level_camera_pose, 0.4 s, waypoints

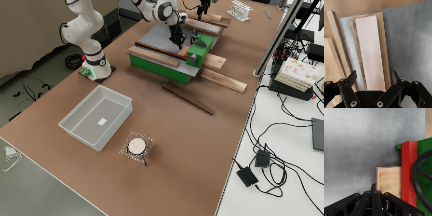R 120 735 1071, 29 95 -14, 82 -32 -47, 0. L 298 665 1355, 0 100 4, -61 3 -79, 87. Camera 868, -1 80 60, 100 1 0
R530684518529595486582468453000 L575666589500600504439503421087

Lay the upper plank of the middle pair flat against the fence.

R496672534543587476577451459000 L575665594500600501450501413088
